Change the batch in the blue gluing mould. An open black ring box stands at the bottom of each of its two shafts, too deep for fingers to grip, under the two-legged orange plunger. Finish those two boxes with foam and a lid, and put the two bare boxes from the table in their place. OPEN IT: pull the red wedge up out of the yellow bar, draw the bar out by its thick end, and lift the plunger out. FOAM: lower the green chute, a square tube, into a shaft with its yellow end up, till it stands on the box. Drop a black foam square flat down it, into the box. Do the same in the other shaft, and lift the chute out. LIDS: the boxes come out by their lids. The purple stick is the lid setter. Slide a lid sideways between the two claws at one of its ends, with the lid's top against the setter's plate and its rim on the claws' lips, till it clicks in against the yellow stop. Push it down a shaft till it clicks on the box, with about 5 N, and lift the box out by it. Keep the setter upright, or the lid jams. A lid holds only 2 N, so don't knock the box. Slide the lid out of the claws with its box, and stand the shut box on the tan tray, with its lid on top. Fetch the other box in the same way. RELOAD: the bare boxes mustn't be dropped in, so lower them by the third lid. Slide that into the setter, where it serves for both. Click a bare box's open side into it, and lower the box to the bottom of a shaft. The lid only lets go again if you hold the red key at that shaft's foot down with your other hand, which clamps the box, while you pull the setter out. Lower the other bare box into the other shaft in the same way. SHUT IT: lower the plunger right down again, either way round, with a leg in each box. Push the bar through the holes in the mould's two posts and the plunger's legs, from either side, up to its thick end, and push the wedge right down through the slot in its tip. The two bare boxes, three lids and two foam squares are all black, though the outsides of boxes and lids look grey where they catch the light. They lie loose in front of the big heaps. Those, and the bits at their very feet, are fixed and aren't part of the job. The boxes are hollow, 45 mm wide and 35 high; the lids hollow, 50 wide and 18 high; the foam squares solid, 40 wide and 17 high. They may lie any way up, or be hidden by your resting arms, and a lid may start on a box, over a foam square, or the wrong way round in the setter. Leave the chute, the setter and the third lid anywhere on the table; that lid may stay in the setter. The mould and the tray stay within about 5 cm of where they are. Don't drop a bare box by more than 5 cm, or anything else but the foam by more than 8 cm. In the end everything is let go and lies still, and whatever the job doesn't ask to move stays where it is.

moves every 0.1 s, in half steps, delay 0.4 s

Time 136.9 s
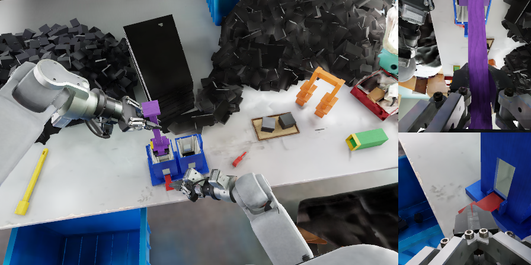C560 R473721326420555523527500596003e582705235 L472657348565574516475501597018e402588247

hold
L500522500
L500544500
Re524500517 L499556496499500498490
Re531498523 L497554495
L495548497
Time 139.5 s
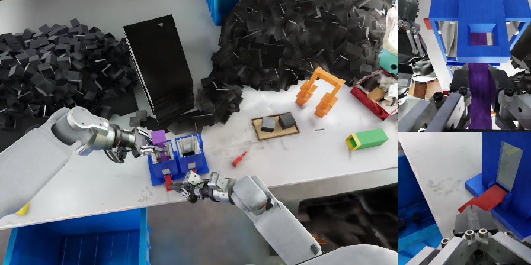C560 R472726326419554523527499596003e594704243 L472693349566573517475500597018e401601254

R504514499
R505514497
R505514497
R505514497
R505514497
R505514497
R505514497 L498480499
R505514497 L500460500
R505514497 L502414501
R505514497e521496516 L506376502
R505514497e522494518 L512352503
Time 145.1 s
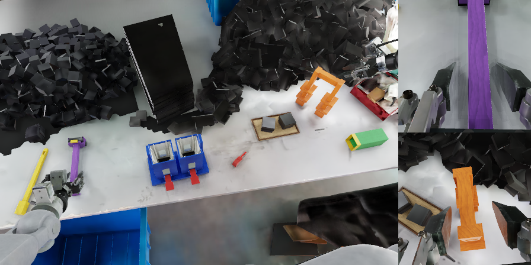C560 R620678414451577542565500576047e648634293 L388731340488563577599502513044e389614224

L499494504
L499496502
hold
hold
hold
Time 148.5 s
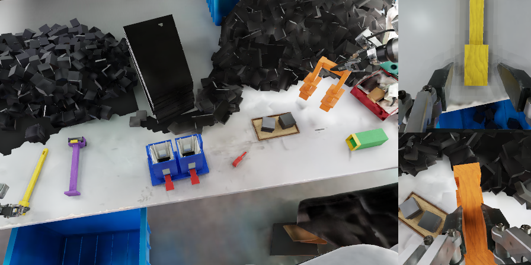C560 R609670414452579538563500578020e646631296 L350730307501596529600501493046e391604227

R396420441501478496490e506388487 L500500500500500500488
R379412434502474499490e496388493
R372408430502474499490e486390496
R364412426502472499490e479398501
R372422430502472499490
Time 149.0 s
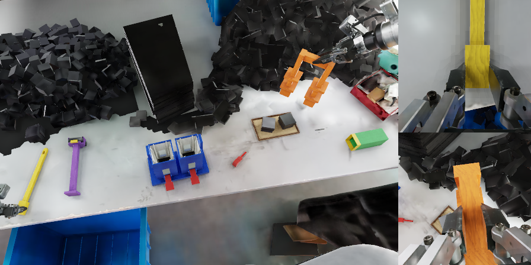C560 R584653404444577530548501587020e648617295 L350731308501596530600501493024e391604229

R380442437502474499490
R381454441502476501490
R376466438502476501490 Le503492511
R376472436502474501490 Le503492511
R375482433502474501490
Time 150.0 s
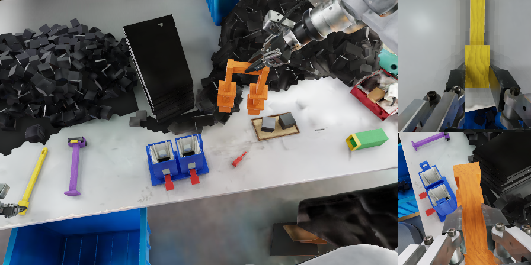C560 R525632373437578506509500600020e634587303 L350731308500595530600502494024e391604230

R377510434500474500490
R378508436500474500490
R405520452501482502490
R433532465501488502490
R470550482499494502490e473494507
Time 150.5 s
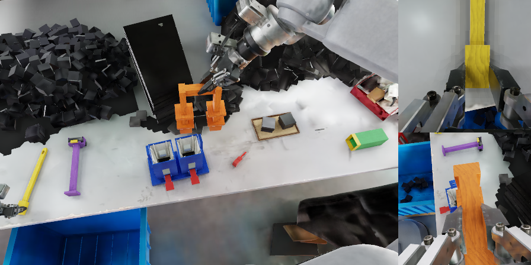C560 R494636357438578492487500599020e618580312 L350731307500595530600501494024e391603230

R485556488e484494504
R501536498
R499506496
R495490495
R495488497
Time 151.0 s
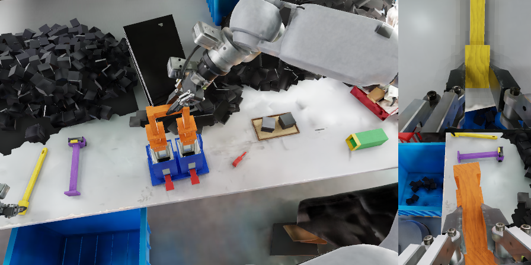C560 R477643349438577485475499597020e605579318 L350731308500595530600502494024e391603230

R495488497
R495488497
R496490499
R498492499
R500494500
hold
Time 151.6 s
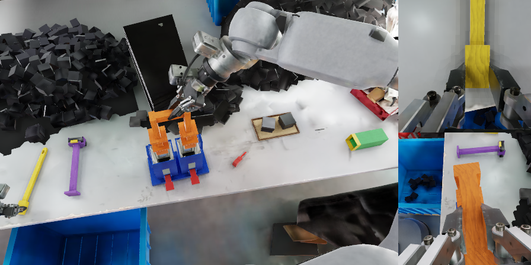C560 R477649348439578485476500597020e605579318 L350731308500595530600502494024e391603230

hold
hold
hold
R502522501 L502460501500502500490
R502544501500498500490 L502422501
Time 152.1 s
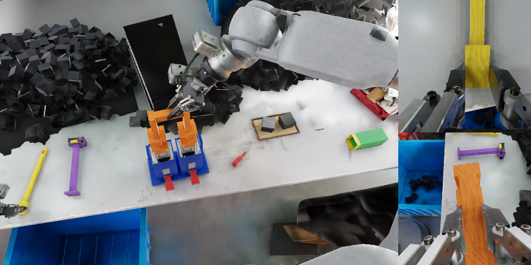C560 R477648348438577485475499597020e605579318 L350731308500595530600502494024e391602229

R505562497 L508386508502516499490
R503566497 L519376507501530498490
R503576497 L533378517502544501490
R503590495 L549386526504556501490
R506600493 L580420534502568499490
R504600493 L597448541501574498490
R503586497 L614476547501578498490
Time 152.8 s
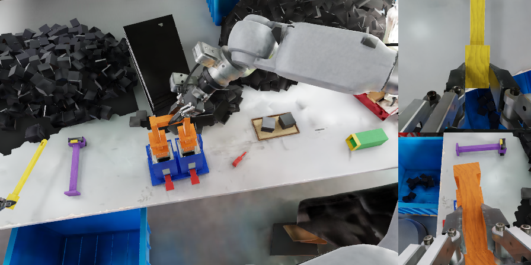C560 R477656349438577485475499597020e605582319 L352712307505596529598500482024e393594224

R503572497 L619490551502578499490
R501554496 L620500547501576496490
R503548497 L620502547499574496490
R501532496498500499529 L593504538500546500490
R501518496498500499529 L571502527500520500490e509500519
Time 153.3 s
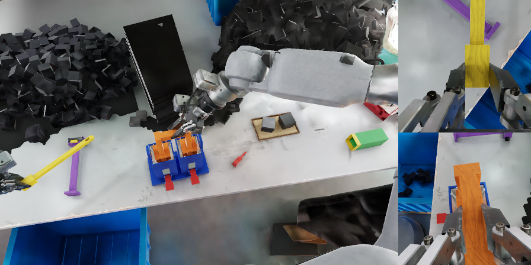C560 R477676349438577484475499597020e604590323 L372693316522595523570501428024e397584231

R502510499501500498524 L537502508500506500490e499502502
R503510497501500498508 L517500505
R503510497
R503510495
R503508497
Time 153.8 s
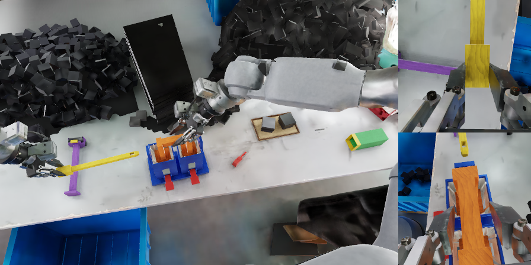C560 R477683349438576484475499597043e603593325 L398693325531595509527501404024e402583244

R501506498
hold
hold
hold
hold
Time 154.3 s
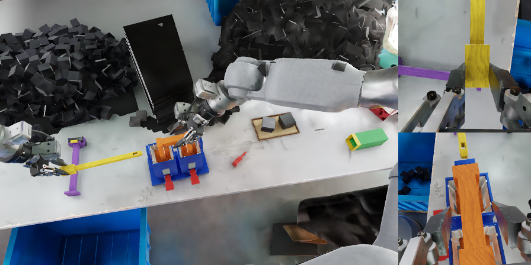C560 R477684348438577484475499597048e603593324 L399693326531594509526501403024e402583244

R523466506501498498500 L504500501
R545430510 L508500502
R574426518512488487500 L512500503
R593450515519476474500 L513500506499502502490
R608490508524468465496e510458478 L521500508
R613518510529462460500e505468483 L527498507
R601558500524464463495 L529498508
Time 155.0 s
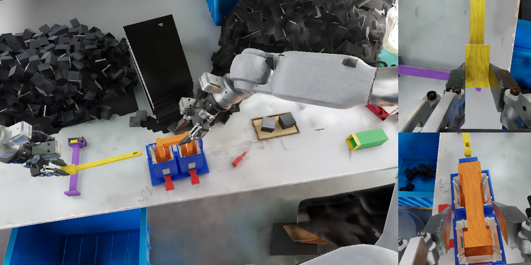C560 R484678349441579483472500596048e606590322 L399693326531594509527501404024e402583244

R590584497521468466500 L530498510
R583610493517472469500 L523498508
R572616493513476475500e491532518 L512498503
R567624489511478476500e491546525 L505498503
R561626487510480478500 L503498503
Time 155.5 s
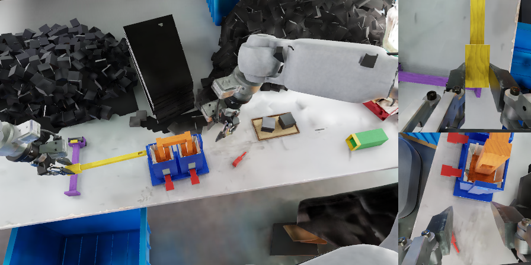C560 R508681351470595489446493584044e608581318 L403694326530595509527501404024e403582245

R551606487510482480500 L503498503
R545586487507486483500 L503498503
R523544492503492490500e493522511 L503498503
R508516492e503514505 L503498503
R497500497
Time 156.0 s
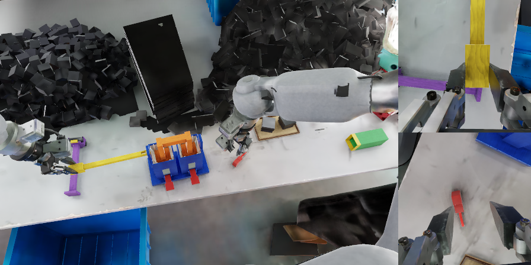C560 R528712352497600502427496568043e604588322 L405694327530595509526501404024e404582245

hold
hold
R500532500500502500500 L514500504
R500566500502504501500 L525500507
R503574497 L537500508
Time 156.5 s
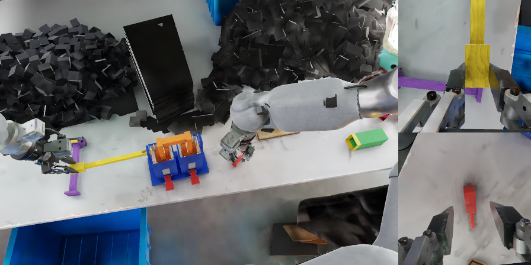C560 R533720351503600504424500565043e602591324 L406693327531595509526501403024e404581245

R505560495 L539500508
R502530501498500499464 L549500511
R502512501498500499464e501514502 L557500513
R499500502500500500474 L562500515
R499500502500502500492 L560500514
R500500500500500500492 L560502514
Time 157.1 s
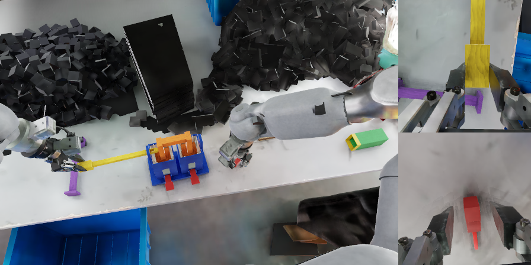C560 R533733350502600504425499566038e599598327 L413693329530595509526501404024e405580247

R500500500500500500492 L560502514
L561500512
L559500512
L559502512
L558502514e509504519
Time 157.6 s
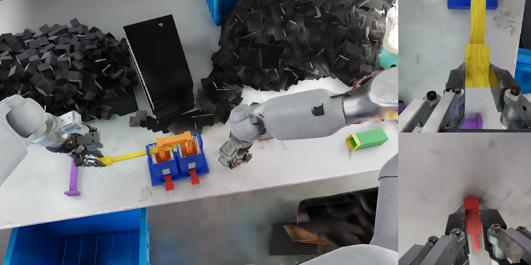C560 R533734351502600504425499566015e599600327 L427694334531595509526501404024e409578251

L549502511e506508516
L541502509
L537502508
L537502508
L537502508
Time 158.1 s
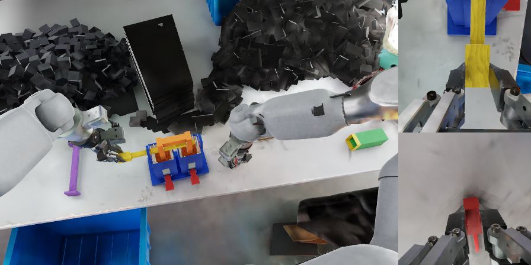C560 R533734351502600504425499566015e599600327 L441693337530595509526501403024e412577255

L537502508
L526502505
L512502501
L506502500498500499528
L506502500498500499528
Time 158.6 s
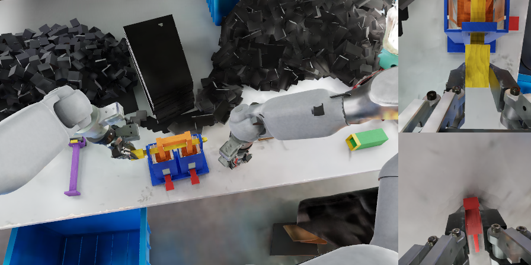C560 R533734351502600504425499566015e599600327 L451693340531595509526501403024e415576258

L502502499500500500523
L498502499500500500508
hold
hold
hold
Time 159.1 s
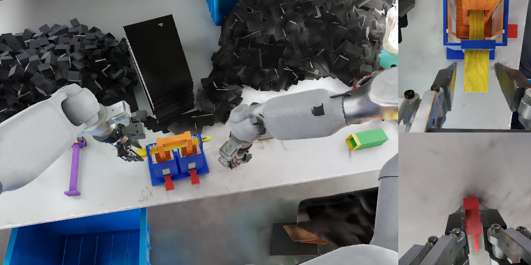C560 R533734351502600504425499566015e599599327 L454693340531595509526500403046e416576260

hold
R498458501499500502490 L492474498
R496418501497502503490 L486446496
R471384509487508524490 L479420501
R453374512479514540490e593496463 L478412498
R453378522475522547490e597522462 L481424501
R447382521474524551490 L485440502
R450392518471522552490 L492470500
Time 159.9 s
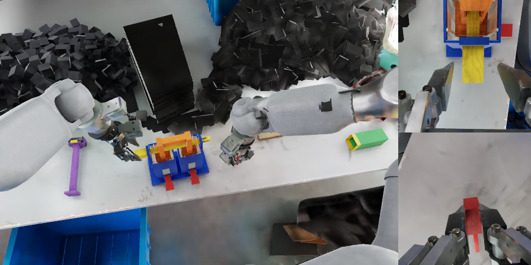C560 R532724349500600500426500567015e603596325 L452687339531595508525500403050e416574257

R452394518472520550490 L496488501
R456400519470522550490
R456402517470522550490e540550482
R462412517471522548490e536556483
R460414512470520550490
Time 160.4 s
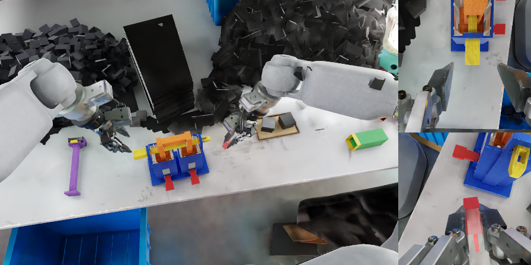C560 R519695351458588480440490580015e622600317 L449673339531595509526500403050e416569252

R466436512470520550490
R470452511471520548490
R481484507472520542490
R486500507475518539490e513560491
R496530501483510524490e503554497
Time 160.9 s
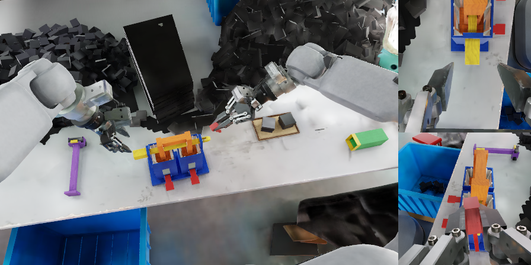C560 R507670353420553471460491591015e630611313 L449673339531595509526500403050e416568252

R498546501491506512490
R498530501495502505490
R498510501
hold
R498496501
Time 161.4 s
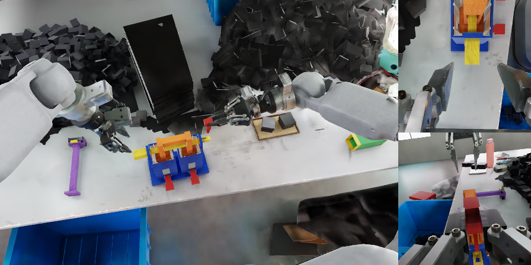C560 R503667355405521475474499597015e633622311 L449673339531595509526500403050e416568252

R498496499
R498496499
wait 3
R494506498
R490512497
R490520497500502500490
R492522498
R497524495
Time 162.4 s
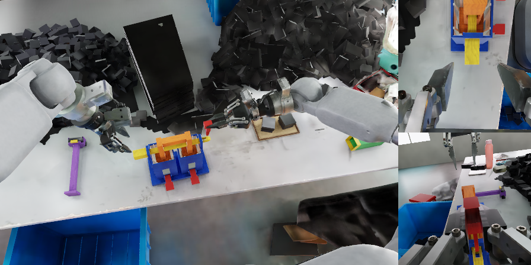C560 R502670355405518475475500597015e632624312 L449673339531595509526500403050e416568252

R499524496
R502530501
R505534503
R506538502
R508538502
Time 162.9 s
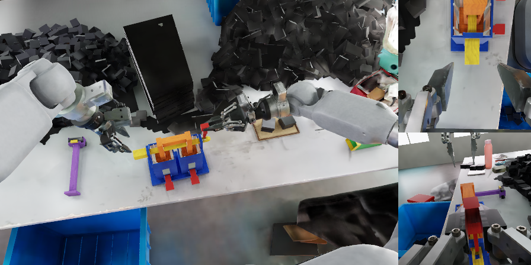C560 R500674354405517476476500597015e631625313 L449673339531595509526500403050e416568252

R504540501
R500542500e493526502
R502532501e496520499
R503514503
R503504503
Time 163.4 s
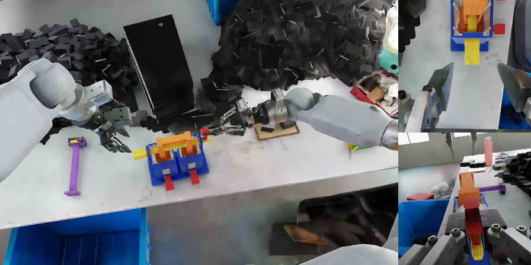C560 R500680354404517476475500597015e630628314 L449673339531595509526500403050e416568252

R503504503
R503504503
R503504503
R501504502
R501504502
R502504501
R502504501
R502504501
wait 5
R502502501500500500527
R504502501500500500528
R500498500499500502523
R495488497501500502508
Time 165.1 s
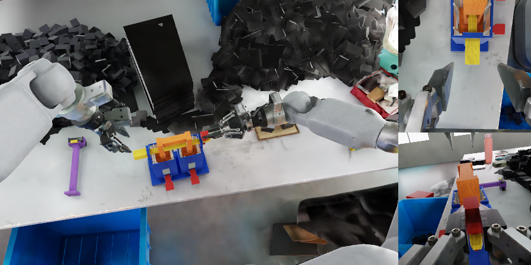C560 R500684354405518476476500597015e629630314 L449673339531595509526500403050e416568252

R529462506
R564438515
R579430530
R570438525
R539462517
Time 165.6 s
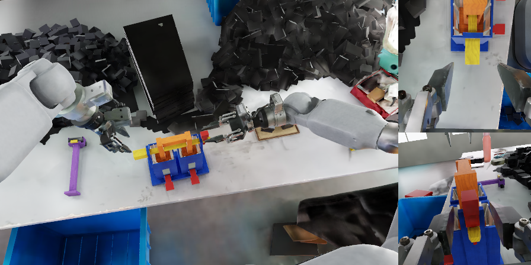C560 R502685354405518476476501597042e630630313 L449673339531595509526500403050e416568252

R511482511e506506493
R498494501e500510500
hold
hold
hold
